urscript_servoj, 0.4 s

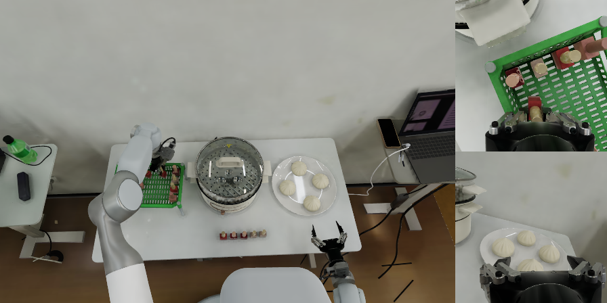R joints -107 69 50 118 12 -4 -7, 389 -383 174, 95 -2 -32, 7 -96 25, 90. L joints 144 72 -60 -39 -45 -19 62, 647 299 152, 0 0 -100, -90 43 0, 21. Camera 76 37 1348, 49 -3 -87, -3 -100 1
servoj([-1.8600, 1.2113, 0.8754, 2.0530, 0.2133, -0.0717, -0.1260]) # right
rq_move(0) # right
servoj([2.5151, 1.2587, -1.0482, -0.6738, -0.7781, -0.3316, 1.0878]) # left
rq_move(195) # left

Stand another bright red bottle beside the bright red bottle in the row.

servoj([2.4850, 1.2507, -1.0478, -0.7044, -0.7789, -0.3235, 1.0961]) # left
rq_move(209) # left
